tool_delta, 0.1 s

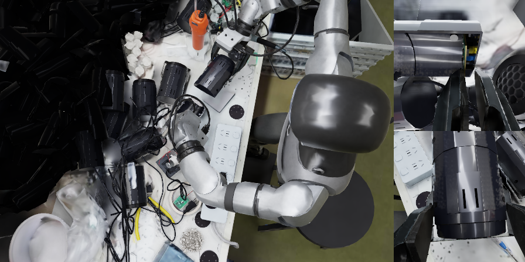R 75 924 402, -40 69 -60, -78 8 62, 69. L -72 1018 249, -28 94 19, -58 -1 -81, 10. Camera 1061, 0 97 22, 100 0 0

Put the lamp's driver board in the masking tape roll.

R500500500500500500489 L500499500500500500513
